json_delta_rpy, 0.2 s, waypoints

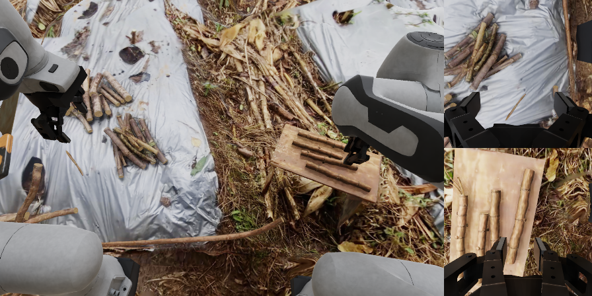R 330 -329 243, -2 -1 -100, -98 18 2, 32. L 310 361 303, 2 -4 -100, -99 10 -3, 85. Camera -65 -34 833, 54 5 -84, 9 -100 0

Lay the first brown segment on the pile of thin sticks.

{"right": {"position": {"x": -2.9, "y": -5.1, "z": -42.0}, "rotation": {"roll": 0.7, "pitch": 0.6, "yaw": -6.5}}, "left": {"position": {"x": -15.7, "y": 23.9, "z": -1.9}, "rotation": {"roll": -0.2, "pitch": -3.9, "yaw": -5.4}}}
